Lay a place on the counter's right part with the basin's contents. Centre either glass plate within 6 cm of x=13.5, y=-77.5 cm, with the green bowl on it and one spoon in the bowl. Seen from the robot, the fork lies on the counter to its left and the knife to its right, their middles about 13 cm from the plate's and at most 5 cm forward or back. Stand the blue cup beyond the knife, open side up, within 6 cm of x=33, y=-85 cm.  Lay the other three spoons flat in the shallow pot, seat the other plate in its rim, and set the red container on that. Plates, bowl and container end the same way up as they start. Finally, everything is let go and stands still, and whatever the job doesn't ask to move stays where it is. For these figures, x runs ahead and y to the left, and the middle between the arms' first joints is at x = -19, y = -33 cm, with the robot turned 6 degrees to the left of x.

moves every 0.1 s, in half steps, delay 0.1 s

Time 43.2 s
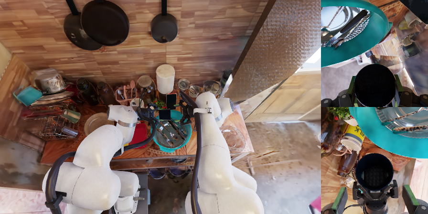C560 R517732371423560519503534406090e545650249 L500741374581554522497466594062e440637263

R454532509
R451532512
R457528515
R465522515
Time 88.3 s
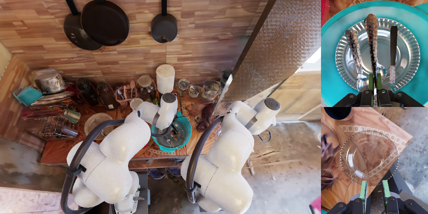C560 R627748349507600505560500420029e541647267 L507759362500600499584500554008e450638273

L418494503502512502492
L416498503502512500492
L408500505500512500492
L424500504500510500492
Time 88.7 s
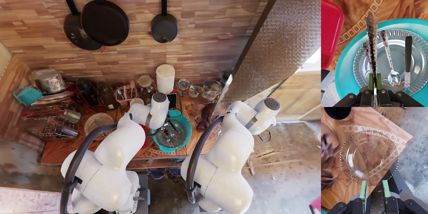C560 R627748349507600505560500420029e541647267 L495759362500600500587501549008e449638267

L422504506500510500492
L420506505500512498492
L412510508500512498492
L426508508502510498492
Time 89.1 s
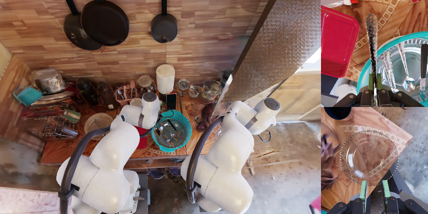C560 R627748349507600505560500420029e541647267 L482759363499600499590501544008e448638264

L426510508502510498492
L423512512504512499492
L413514514504512499492
L427512514504510501492
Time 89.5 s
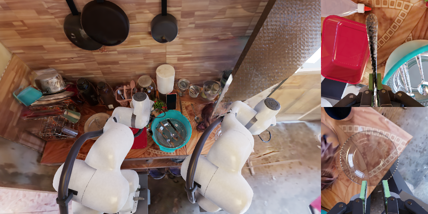C560 R627748349507600505560500420029e541647267 L471761364500600498592500540008e447638263

L422514516504512501492
L418514517504514503492
L406516519506514503492
L420514517504512503492
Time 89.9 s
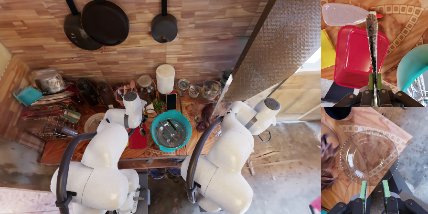C560 R627748349507600505560500420029e541647267 L460762365501600498593499535008e446638263

L418516517504512503492
L414518516503514505492
L404522519503514505492
L420522517503512505492
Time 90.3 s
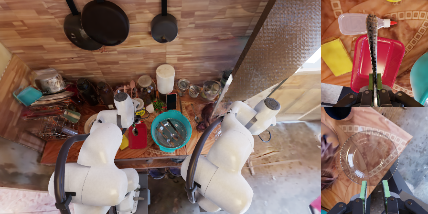C560 R627748349507600505560500420029e541647267 L448763366501600499595499531008e445637264

L420524517502512502492
L416526519502514502492
L405528521500514502492
L420526519499512504492
